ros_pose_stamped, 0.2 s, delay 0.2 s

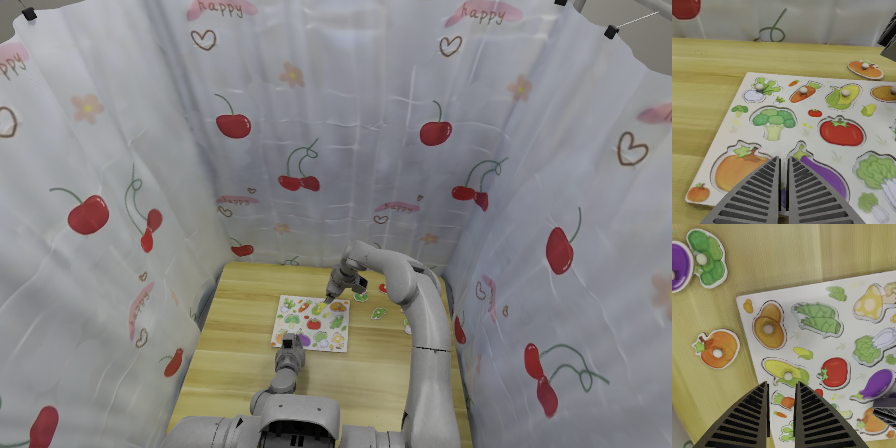R 565 10 95, 5 30 -95, -99 16 0, 26. L 424 128 23, 75 8 -66, 10 -100 0, 7. Camera -91 -65 1277, 67 4 -74, 7 -100 0
right_pose: {position: {x: 0.5655, y: 0.0100, z: 0.0954}, orientation: {x: -0.640, y: 0.753, z: 0.099, w: 0.117}}
right_gripper: {position: 0.0257}
left_pose: {position: {x: 0.4240, y: 0.1283, z: 0.0229}, orientation: {x: -0.909, y: -0.045, z: -0.415, w: 0.021}}
left_gripper: {position: 0.0065}

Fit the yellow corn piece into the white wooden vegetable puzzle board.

right_pose: {position: {x: 0.5655, y: 0.0100, z: 0.0954}, orientation: {x: -0.640, y: 0.753, z: 0.098, w: 0.118}}
right_gripper: {position: 0.0275}
left_pose: {position: {x: 0.4228, y: 0.1291, z: 0.0363}, orientation: {x: -0.908, y: -0.045, z: -0.416, w: 0.021}}
left_gripper: {position: 0.0221}
